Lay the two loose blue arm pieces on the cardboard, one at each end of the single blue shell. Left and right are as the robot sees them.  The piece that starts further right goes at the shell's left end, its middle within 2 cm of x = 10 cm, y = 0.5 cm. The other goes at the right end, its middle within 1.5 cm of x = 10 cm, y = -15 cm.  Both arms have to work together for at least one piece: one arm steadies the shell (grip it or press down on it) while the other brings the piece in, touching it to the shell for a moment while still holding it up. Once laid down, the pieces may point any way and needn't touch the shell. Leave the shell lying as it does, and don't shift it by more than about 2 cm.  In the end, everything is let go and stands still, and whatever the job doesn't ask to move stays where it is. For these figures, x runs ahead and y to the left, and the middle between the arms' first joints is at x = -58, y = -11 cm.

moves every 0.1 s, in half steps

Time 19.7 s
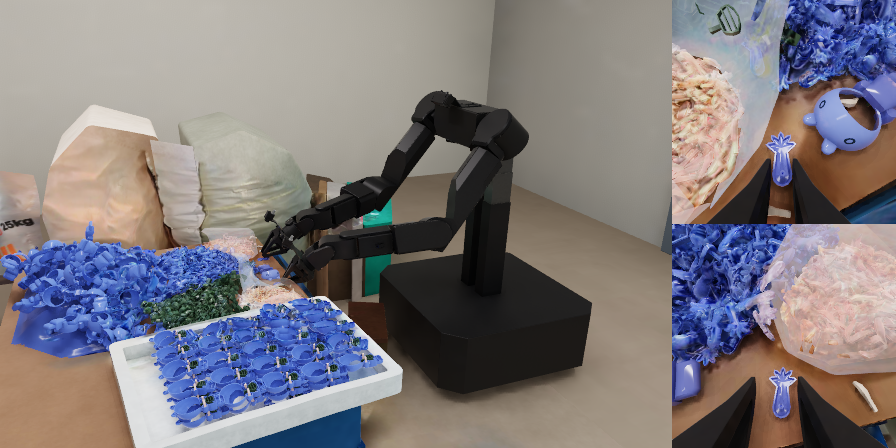C520 R439689699421559481477501597031e529652762 L459693653423564499499499600016e573653654

R511536510505500487500e502502501
R505512504
R502504501
R502504501
R502504501
R501504503
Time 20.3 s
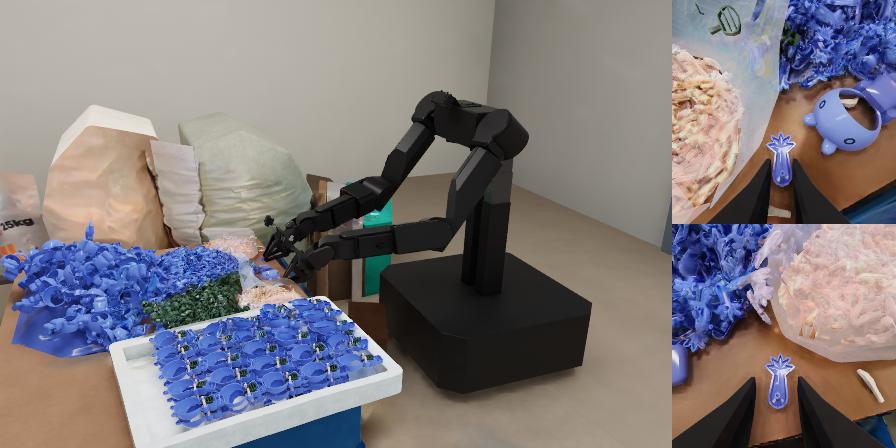C520 R440693700424563482477500597031e528652762 L459693653423564499499499600016e573653654

R501504503
R502504501
R501504503
R502504501
R503504503
R503504503
R501504503
R502504501
R504504501498502499477 L499500502500500500514
R501504503498502499477 L499500502500500500512
R502504501498500499489 L500500500500500500509
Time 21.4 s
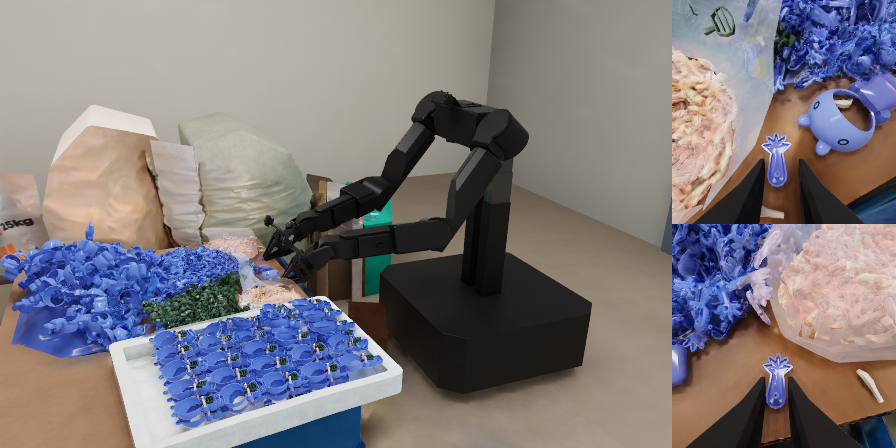C520 R440693700425563482477500597017e528652762 L459693655423564500499499600025e573653654

R504506501501500498493 L500498494
R504506501501502498493 L501498492
R504504501500500500493 L501498492
R504504500 L498492493
R502504501 L498486493
R502484501 L498476495
R504470501 L495466496
R498458495497494501490 L487436500
